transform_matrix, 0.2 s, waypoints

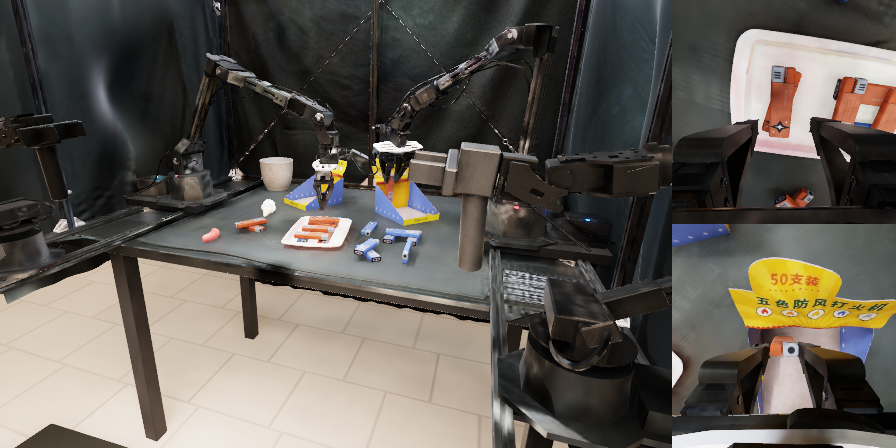R 164 -133 105, 24 26 -94, 72 -69 -1, 25. L -37 6 68, 0 -2 -100, -94 -33 1, 45. Camera -979 -378 350, 89 33 -32, 35 -94 0
right matrix: 0.649 0.724 0.236 0.164 0.676 -0.690 0.258 -0.133 0.350 -0.008 -0.937 0.105; gripper: 0.025
left matrix: 0.327 -0.945 -0.004 -0.037 -0.945 -0.327 -0.017 0.006 0.015 0.009 -1.000 0.068; gripper: 0.045

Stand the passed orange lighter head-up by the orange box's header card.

right matrix: 0.648 0.724 0.235 0.165 0.683 -0.689 0.241 -0.135 0.337 0.005 -0.942 0.096; gripper: 0.000
left matrix: 0.324 -0.946 -0.003 -0.037 -0.946 -0.324 -0.003 0.011 0.002 0.004 -1.000 0.061; gripper: 0.046
